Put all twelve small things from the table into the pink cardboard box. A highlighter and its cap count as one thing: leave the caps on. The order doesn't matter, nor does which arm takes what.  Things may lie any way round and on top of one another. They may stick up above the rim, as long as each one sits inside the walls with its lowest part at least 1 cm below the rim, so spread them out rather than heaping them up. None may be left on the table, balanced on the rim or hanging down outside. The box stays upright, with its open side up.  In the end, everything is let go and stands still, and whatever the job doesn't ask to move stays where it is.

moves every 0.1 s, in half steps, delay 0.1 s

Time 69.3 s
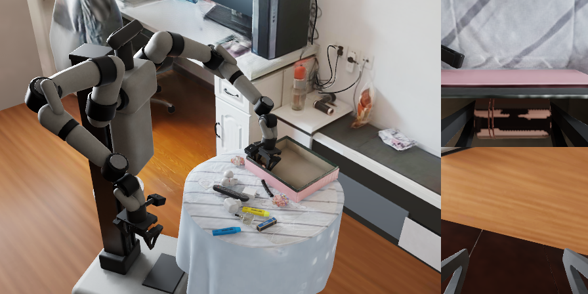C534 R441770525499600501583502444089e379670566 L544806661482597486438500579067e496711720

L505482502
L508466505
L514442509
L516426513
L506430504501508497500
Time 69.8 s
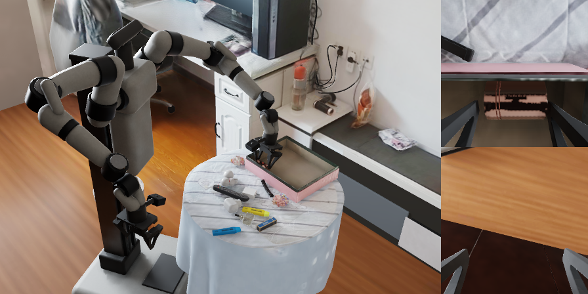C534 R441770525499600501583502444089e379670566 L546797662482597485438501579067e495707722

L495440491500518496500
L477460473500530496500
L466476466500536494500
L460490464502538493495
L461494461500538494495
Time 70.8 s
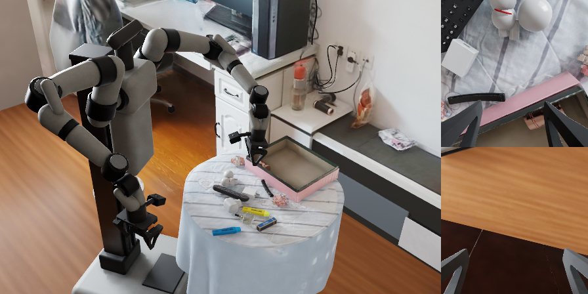C534 R441770525499600501583502444089e379670566 L531788647488599492491506599060e496701720

L460504451499540492500
L459506454497540493500
L459506454497538493500
L461508455499538492500
L458510452498540494500
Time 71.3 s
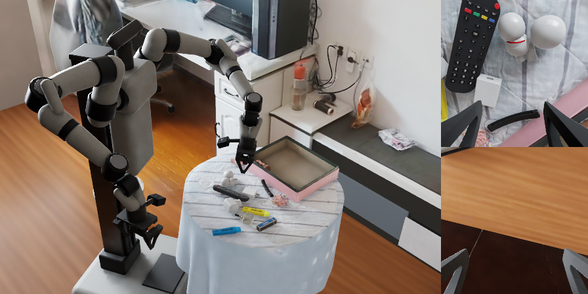C534 R441770525499600501583502444089e379670566 L523789638492600495521507597060e498704715

L464510456498536494500
L469512463498530494500
L472514472499524496500
L478508483500514500500
L483508485500510500500
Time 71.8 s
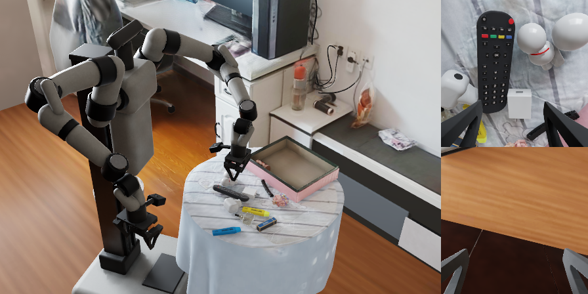C534 R441770525499600501583502444089e379670566 L516792630496600495546506588060e500707709

L487510488500508500500
L484512487500508500500
L485510489500508500500
L487510490500506500500
L489510489500506500500
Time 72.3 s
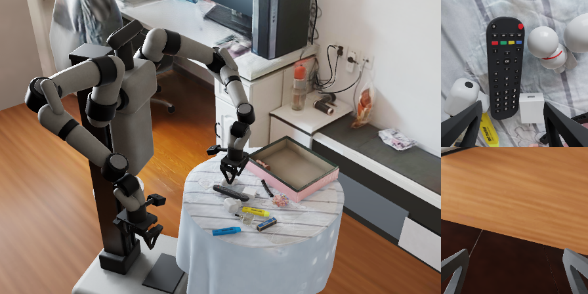C534 R441770525499600501583502444089e379670566 L514793628497600495551506586060e500708707

L487510490
L488508492500506500500
L493506494
L497504497
L497504499
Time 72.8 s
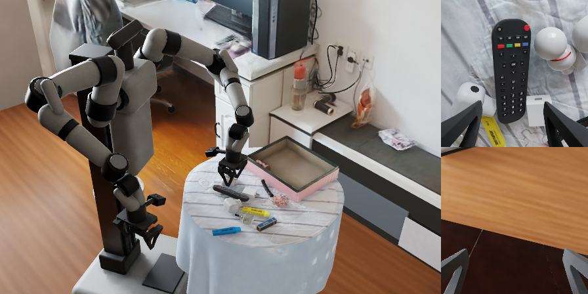C534 R441770525499600501583502444089e379670566 L512794626497600495554506584060e501710706

L497504499
L497504499
L497502499
hold
hold
L497504499
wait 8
L499518498500500500494
L498536494500500500494
L495550493
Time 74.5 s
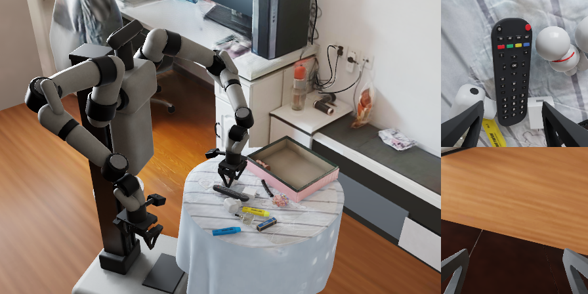C534 R441770525499600501583502444089e379670566 L512798626497600495554505584054e500712704

L493552494
L496544495
L496536495
L500524494
L499518496
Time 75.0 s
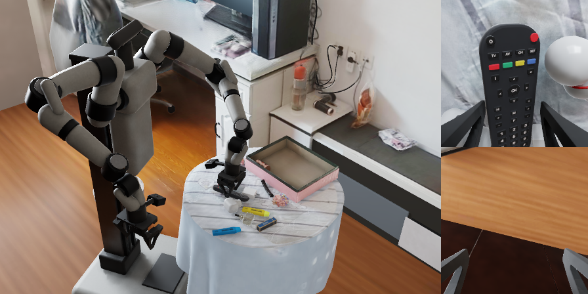C534 R441770525499600501583502444089e379670566 L511808625497600496555506583054e500718702

L501508497499500498492
L501502497500500500492
L501498497500500500485
L503498497498500501485
L503496497498500501485
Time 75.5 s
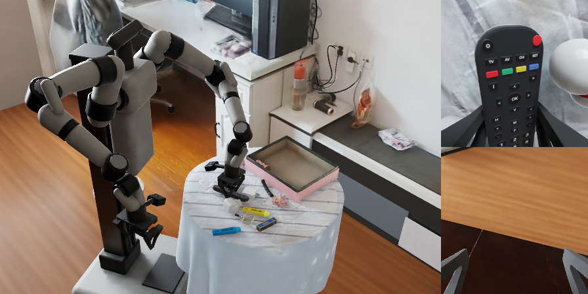C534 R441770525499600501583502444089e379670566 L511810625497600496555505583043e500719701

L501496497500500500492
L502498499500498500492
L504478499499498498492
L504458499
L504426499
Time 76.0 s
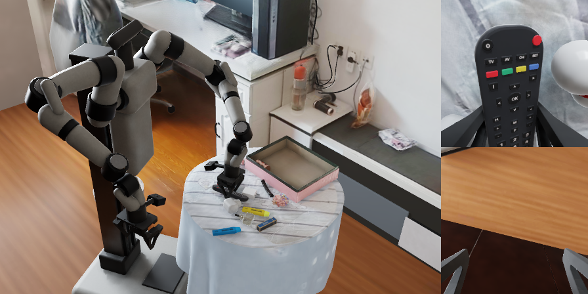C534 R441770525499600501583502444089e379670566 L510807624495600495556507583043e500717702

L511408502
L514418503
L515438505
L512468504
L510484503
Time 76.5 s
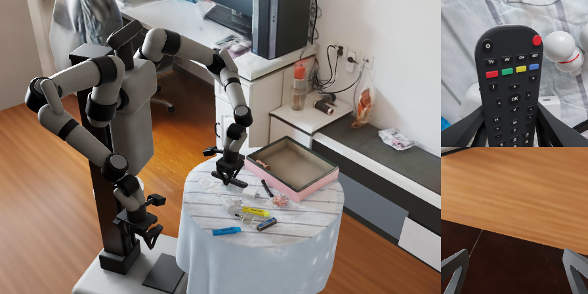C534 R441770525499600501583502444089e379670566 L510792624496600495556506583043e501708704

L507492502
L507494502
L507494502
L507494502
L507494502
L507494502
L507494502
L504494499
hold
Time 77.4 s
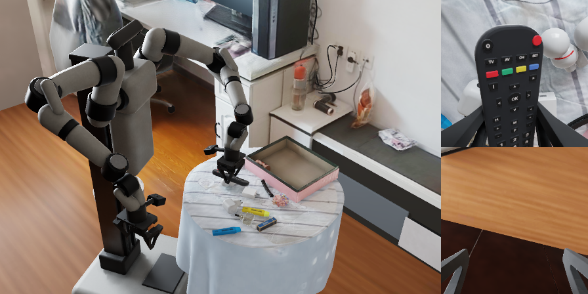C534 R441770525499600501583502444089e379670566 L511791625497600495555506583043e501707705

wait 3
L516492509500492500490
L532484516500486500490
L551480527502472499490
L560484533504462499490
L565490539504458499490
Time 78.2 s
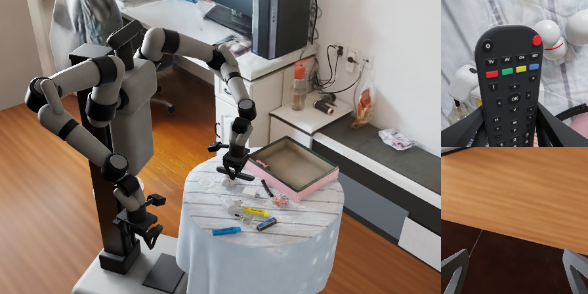C534 R441770525499600501583502444089e379670566 L518787628497600495540506591043e500705708

L564492538502460499490
L564492538502460499490
L564494538503458501490
L564496538503458501490
L563500536502460499490
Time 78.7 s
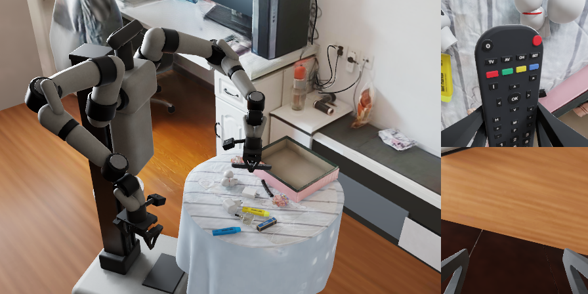C534 R441770525499600501583502444089e379670566 L532785635498600495509505600043e499702712

L559504537503460501490
L559506537503460501490
L557510538503460501490
L557512536503460501490
L557514536503458501490
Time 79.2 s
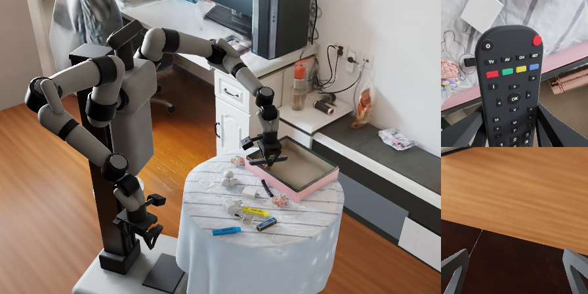C534 R441770525499600501583502444089e379670566 L549785643500600496473503596043e499702713

L555518532503458501490
L549524526501462502490
L547528522501462502490
L543542522501464504490
L537552518501468504490
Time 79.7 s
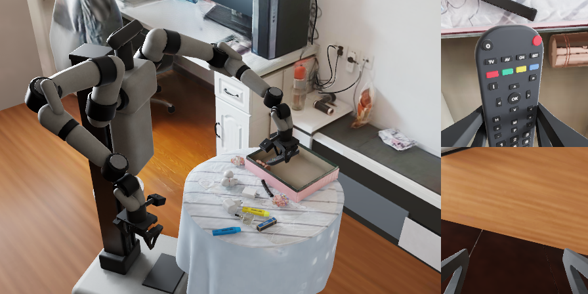C534 R441770525499600501583502444089e379670566 L566789653501600498437502578043e500707710

L516562507501482502490
L501560497
L497552493
L499530492
L500524494
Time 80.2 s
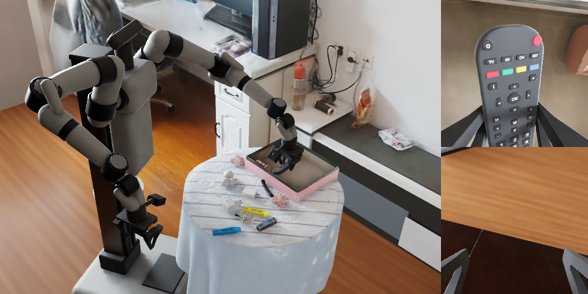C534 R441770525499600501583502444089e379670566 L568801655499600500430500571043e501714705

L500524494
L498526494
L495526493
L498520494
L500514494
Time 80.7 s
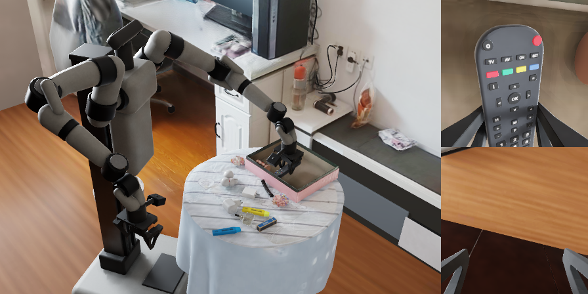C534 R441770525499600501583502444089e379670566 L568805655500600500430500571043e501716703

L500512494
L498516494
L497518493
L497516493
L498510494500502500514
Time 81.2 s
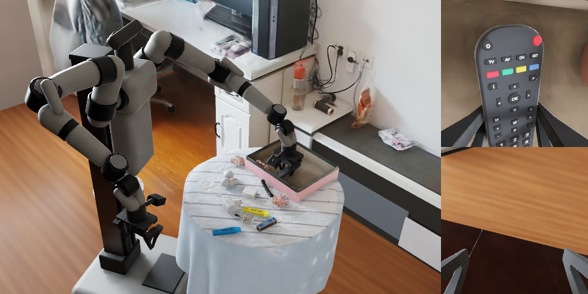C534 R441770525499600501583502444089e379670566 L568808655500600500430500571043e501717702

L498504494500502500513
L499504496500502500510
L499504496
L499506496
L499506496
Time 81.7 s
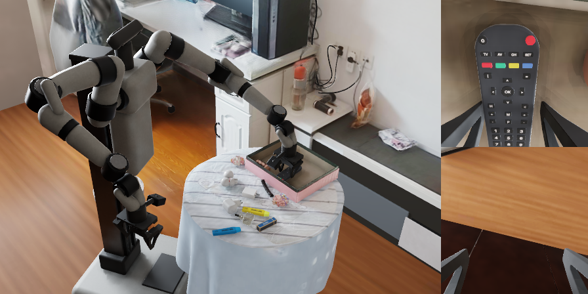C534 R441770525499600501583502444089e379670566 L568808654500600500430500571054e501717702

L497506497
L497504497
L497504497
L497506497
L497506497
L497506497
L497506497
L497506497
L497504497
L497506497
L497506497
L497506497
L497506497
L497486497
L497466497
L495438491499506498500
L498420494500510496500
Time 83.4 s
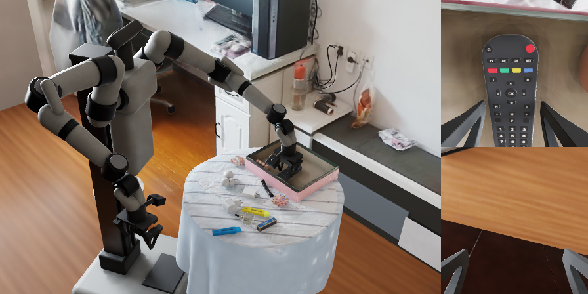C534 R441770525499600501583502444089e379670566 L567802652500600499432501574054e501715703

L486432482502520495500
L475450469502526493500
L461468455502530495500
L459474449502532495500
L463476450502532493506
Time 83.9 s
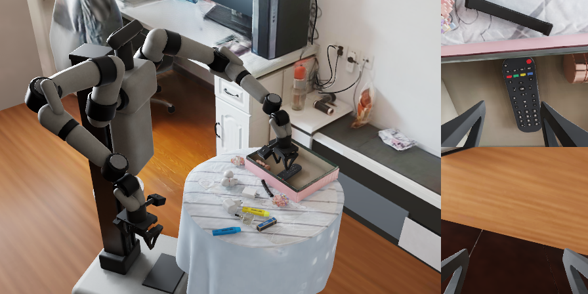C534 R441770525499600501583502444089e379670566 L560790643505600499450503587054e501707706

L462478446502534493506
L459486445502534493500
L457490439500532494500
L454492436500534494500
L456492436500534494500
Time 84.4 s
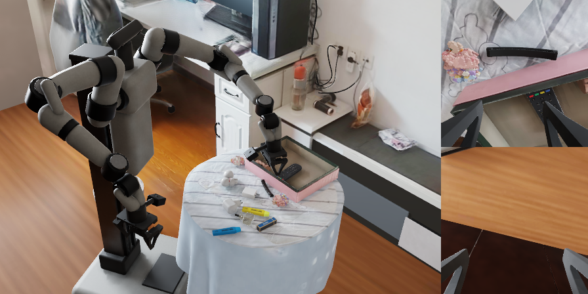C534 R441770525499600501583502444089e379670566 L550787630510599499476504597059e502705704

L456494436500534494500
L455496434500534494500
L453500433500534494500
L453502433500534494500
L453504434500534494500
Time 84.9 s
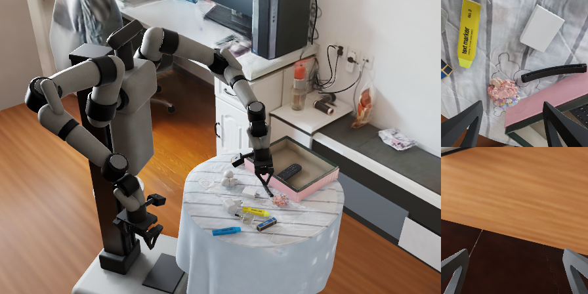C534 R441770525499600501583502444089e379670566 L540786615515599496505503600059e502706696

L455504434500534494500
L454510436500534496500
L457514439500532496500
L472510461499520496500
L474512467499518498500
